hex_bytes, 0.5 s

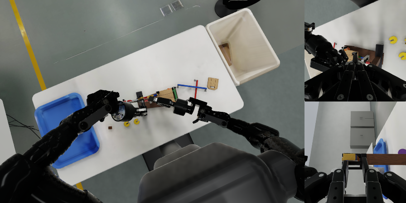R -2 720 100, -96 0 27, 0 100 0, 26. L -37 688 29, 51 86 -2, -85 50 -19, 0. Camera 926, 0 99 12, 100 0 0

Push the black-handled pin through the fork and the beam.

8077FB68B800800800B217C27FB804800800800FFF
